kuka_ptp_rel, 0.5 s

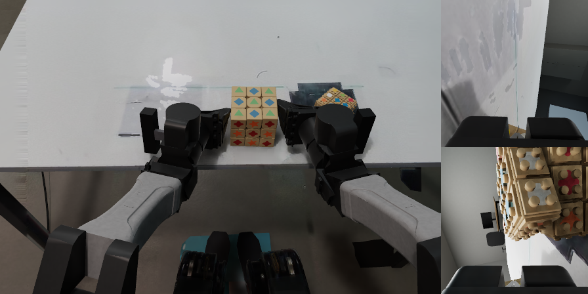R joints 13 128 89 26 7 95, 631 -77 63, 97 11 -22, -23 4 -97, 0. L joints -16 133 97 18 -1 -93, 632 29 39, 92 -24 -31, 31 -3 95, 0. Camera 110 48 629, 59 0 -81, -2 -100 -1

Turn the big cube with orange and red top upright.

R: PTP_REL {A1 -0.54, A2 -4.42, A3 -0.05, A4 -2.03, A5 -2.34, A6 -1.01}
L: PTP_REL {A1 0.28, A2 -2.31, A3 1.21, A4 -1.90, A5 -0.09, A6 0.36}
